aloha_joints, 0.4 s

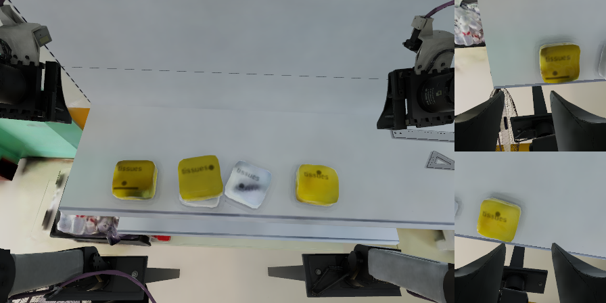R joints -7 79 96 -79 -7 -12, 272 -330 279, 48 6 -88, 13 -99 0, 51. L joints 9 84 102 -82 8 13, 283 338 282, 44 -7 -89, -11 -99 3, 51. Camera 6 9 707, 42 -2 -91, -1 -100 1
[0.159, 1.470, 1.775, -1.426, 0.145, 0.229, 0.58, -0.122, 1.384, 1.672, -1.372, -0.121, -0.215, 0.58]

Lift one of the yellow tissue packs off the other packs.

[0.013, 1.229, 1.283, -1.082, 0.500, 0.610, 0.57, 0.193, 1.207, 1.157, -0.913, -0.443, -0.527, 0.57]
